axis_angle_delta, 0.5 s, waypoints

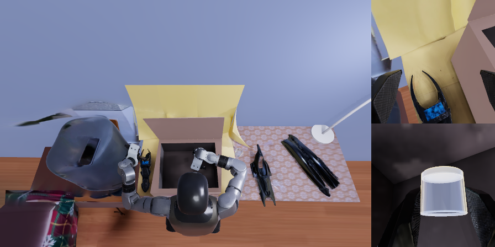R 309 -29 99, 35 7 -93, 28 94 17, 42. L 299 282 170, 74 -32 -59, -36 -93 5, 82. Camera -86 12 1219, 47 3 -88, 2 -100 -2

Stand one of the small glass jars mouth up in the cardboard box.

right position: 0.8 0.9 -3.3; rotation: -0.68 -0.72 -0.12 18.3; gripper: 3.5
left position: 0.0 0.0 0.0
